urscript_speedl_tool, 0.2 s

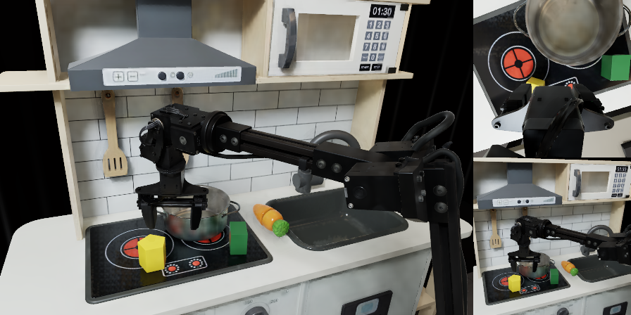R -83 279 446, -2 98 18, 100 1 5, 51. Camera 352, 1 37 93, 100 -3 0

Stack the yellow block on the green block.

speedl(in_tool([-0.012, -0.045, 0.013, 0.00, -0.28, 0.01]), a=5)
rq_move(0)
